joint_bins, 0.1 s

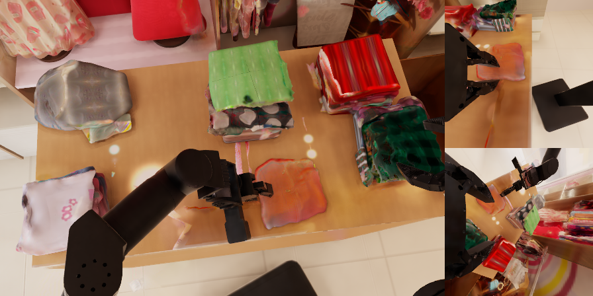R joints 26 -28 -69 -154 -5 75 86, 284 -420 299, 72 31 -63, 43 -90 5, 103. L joints 90 175 63 -70 -18 -38 -28, 360 -150 41, -15 -44 -88, 27 84 -47, 37. Camera 232 10 1004, 29 -12 -95, -46 -89 -2

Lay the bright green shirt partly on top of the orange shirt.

117 100 151 124 127 147 114 235 126 113 136 113 131 132 116 116
